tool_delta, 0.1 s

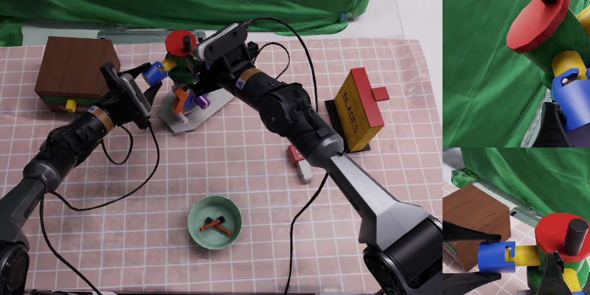R -29 619 433, -59 41 70, 77 1 64, 47. L -136 702 434, 57 24 79, 44 72 -54, 35. Camera 912, 1 93 37, 100 -1 0

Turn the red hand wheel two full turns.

R502503505502499498499 L500500500500500500465
